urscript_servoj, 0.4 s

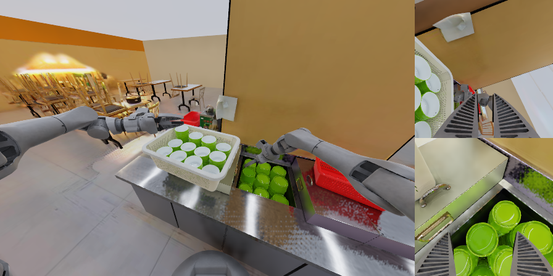R joints -2 -51 -52 -76 54 -57 13, 678 -310 105, 45 19 -87, 39 -92 0, 119. L joints -28 68 84 -68 -117 60 -58, 592 154 486, 26 -96 -3, -31 -11 94, 28. Base. Camera 53 24 729, 84 0 -54, 0 -100 0
servoj([-0.0288, -0.8969, -0.8999, -1.3248, 0.9501, -1.0001, 0.2186]) # right
rq_move(3) # right
servoj([-0.4868, 1.1840, 1.4736, -1.1861, -2.0337, 1.0450, -1.0122]) # left
rq_move(196) # left
set_base([0.000, 0.000, 0.0000])

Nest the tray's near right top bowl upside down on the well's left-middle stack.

servoj([-0.0285, -0.8962, -0.9079, -1.3220, 0.9553, -1.0001, 0.2195]) # right
rq_move(1) # right
rq_move(191) # left
set_base([0.000, 0.000, 0.0001])
